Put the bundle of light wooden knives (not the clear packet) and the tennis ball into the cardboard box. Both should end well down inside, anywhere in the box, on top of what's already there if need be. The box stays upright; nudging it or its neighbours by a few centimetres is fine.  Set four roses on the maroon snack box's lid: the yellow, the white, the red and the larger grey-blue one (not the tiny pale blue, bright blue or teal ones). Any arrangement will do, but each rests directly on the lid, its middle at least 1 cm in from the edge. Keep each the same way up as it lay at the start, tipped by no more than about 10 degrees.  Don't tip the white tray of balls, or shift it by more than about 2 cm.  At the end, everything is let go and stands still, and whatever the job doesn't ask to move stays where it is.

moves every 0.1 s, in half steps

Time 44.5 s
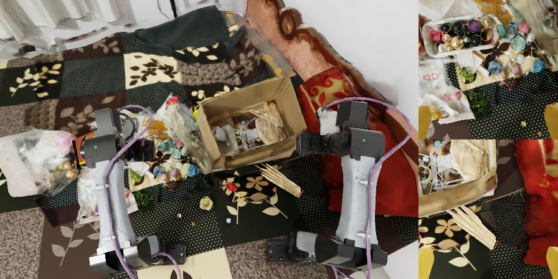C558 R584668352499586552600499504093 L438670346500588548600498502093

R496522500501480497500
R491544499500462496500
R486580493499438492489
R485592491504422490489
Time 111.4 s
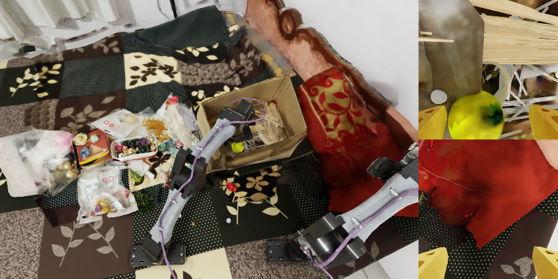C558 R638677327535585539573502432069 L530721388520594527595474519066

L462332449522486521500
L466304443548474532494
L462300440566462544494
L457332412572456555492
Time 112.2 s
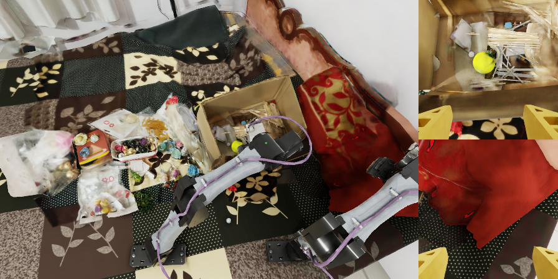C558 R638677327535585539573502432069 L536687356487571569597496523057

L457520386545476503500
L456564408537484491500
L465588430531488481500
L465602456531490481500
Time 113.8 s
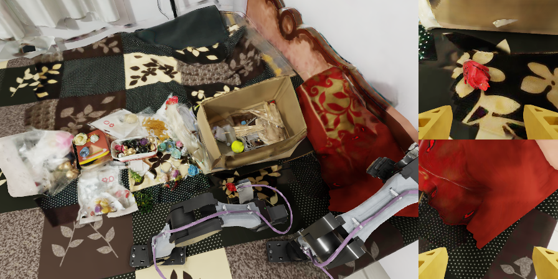C558 R638677327535585539573502432069 L528731331482562576597496526057

L473502503502496510500
L471500503502496510500
L471500503502496510500
L471500503504496509500
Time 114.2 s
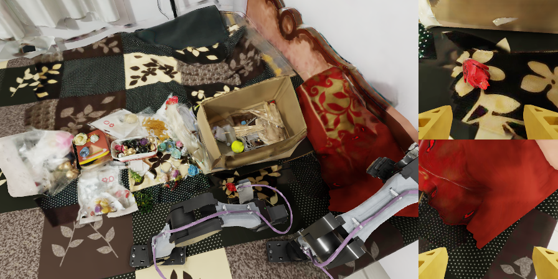C558 R638677327535585539573502432069 L528731330483563576597496526057

L472498505504496509500
L472498505505496511500
L472498505505496511500
L470498506505496511500
L471498503505496511500
L472498505505496511500
L454512515499484513505
L438524523493472516505
L438544539494476518500
L436554548497486519500
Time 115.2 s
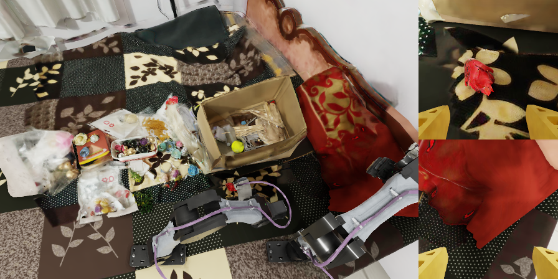C558 R638677327535585539573502432069 L527735334477565573594497533061

L440546542501492517500
L447538533502498514500
L453530524502498514500
L455526521500498515500
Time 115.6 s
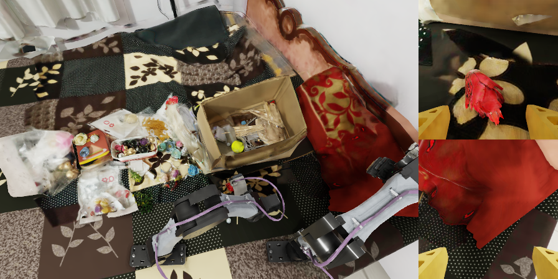C558 R638677327535585539573502432069 L524740338476565572594497534061

L454524519500496515500
L451526518501496517500
L449526517501496517500
L450526514501496517500
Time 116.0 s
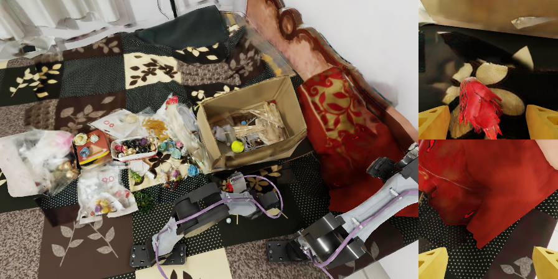C558 R638677327535585539573502432069 L523741341476564573594497533061

L450522510501496517500
L448522504498494516500
L463516500498494510500
L480510499497494503500
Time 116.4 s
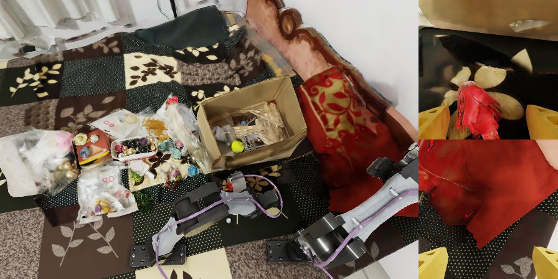C558 R638677327535585539573502432069 L523741342476564573594497533061

L480510499497494503460
L480510499495494504460
L478510500498494505460
L477510501498494505477
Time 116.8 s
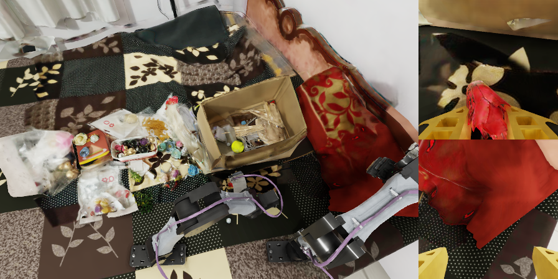C558 R638677327535585539573502432069 L524741341477565573594497533023

L474510500499494507478
L474510500499494507478
L474510500499494507478
L469480489504492509490
L464448476508488510490
L470432463507490512490
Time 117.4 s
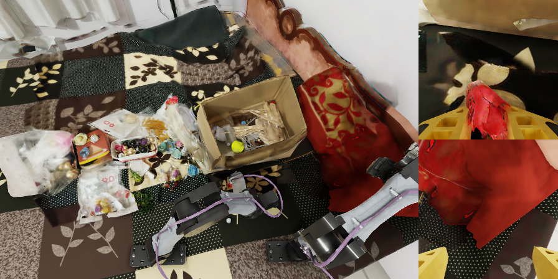C558 R638677327535585539573502432069 L523741340475565572594497535023

L483418453507492512490
L491420463508496510490
L489426474509498507490
L480442489509498507490
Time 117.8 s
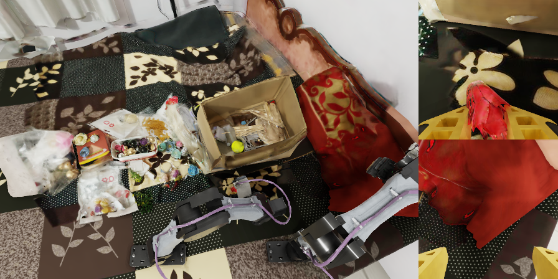C558 R638677327535585539573502431069 L526735334474565572594498535023

L478452498509500507490
L485478500504500505490
L490500498499500503490
L490500498
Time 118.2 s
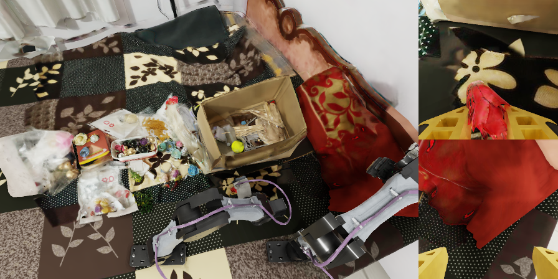C558 R638677327535585539573502431069 L526735334474565571593498536023

L489498500
L485496500
L483494501503500507490
L483494501503500507490
